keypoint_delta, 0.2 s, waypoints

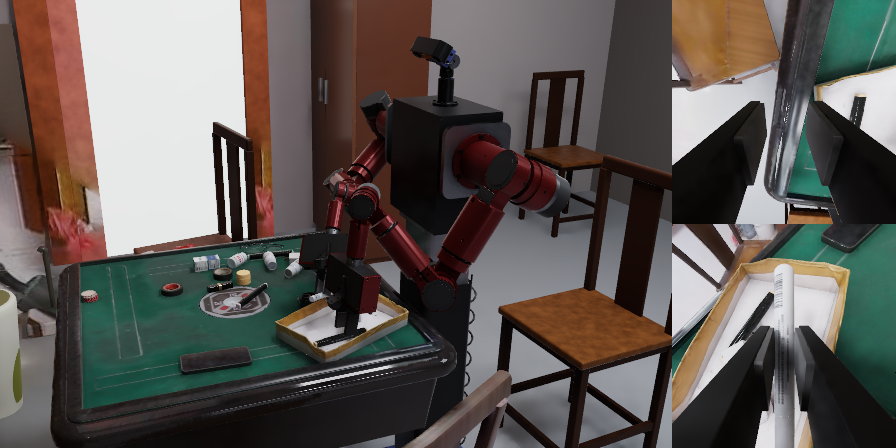R -33 751 1564, -15 77 -62, -88 18 43, 14. L 22 725 1331, -12 99 -6, -50 -1 87, 30. Camera 850, 0 34 94, 100 0 0

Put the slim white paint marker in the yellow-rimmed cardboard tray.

R500530470488503506512497494 L500501501498499503502499496
